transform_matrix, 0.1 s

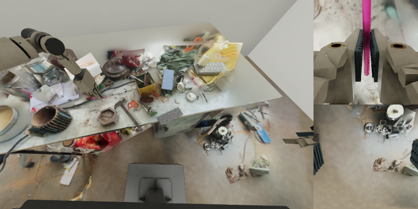R 398 -623 93, 16 7 -98, 36 -93 0, 76. L 622 352 55, -1 0 -100, 99 13 -1, 6. Base. Head 0 62. Camera 302 2 572, 47 0 -88, 2 -100 1
right matrix: 0.921 0.356 0.160 0.398 0.350 -0.934 0.065 -0.623 0.173 -0.004 -0.985 0.093; gripper: 0.076
left matrix: -0.129 0.992 -0.007 0.622 0.992 0.130 0.003 0.352 0.004 -0.006 -1.000 0.055; gripper: 0.006
base: 0.000 0.000 0.000
head: 0.001 1.082

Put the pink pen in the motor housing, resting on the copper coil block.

right matrix: 0.921 0.356 0.160 0.398 0.350 -0.934 0.066 -0.623 0.173 -0.005 -0.985 0.093
left matrix: -0.129 0.992 -0.007 0.604 0.992 0.130 0.003 0.377 0.004 -0.006 -1.000 0.085; gripper: 0.000
base: 0.000 0.000 -0.003
head: 0.000 1.083
